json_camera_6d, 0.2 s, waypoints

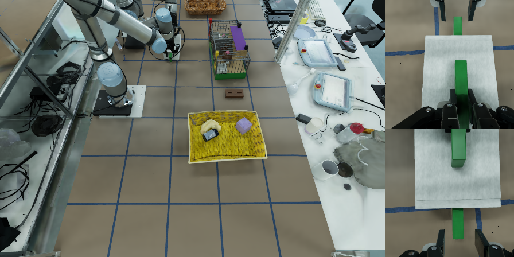R -151 -491 1324, 1 33 94, 100 5 -3, 40. L -145 -615 1375, -3 85 53, -100 -5 3, 15. Camera 979, 0 -50 -87
{"right": {"position": [-0.151, -0.491, 1.324], "rotation": [0.056, -0.941, 0.333, 0.998, 0.049, -0.030], "gripper": 0.040}, "left": {"position": [-0.145, -0.615, 1.375], "rotation": [-0.050, 0.528, -0.848, -0.998, -0.052, 0.027], "gripper": 0.015}}

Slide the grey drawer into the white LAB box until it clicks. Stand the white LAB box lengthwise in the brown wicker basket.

{"right": {"position": [-0.129, -0.463, 1.251], "rotation": [0.055, -0.941, 0.334, 0.998, 0.047, -0.032], "gripper": 0.040}, "left": {"position": [-0.144, -0.623, 1.370], "rotation": [-0.046, 0.529, -0.848, -0.999, -0.048, 0.024], "gripper": 0.000}}
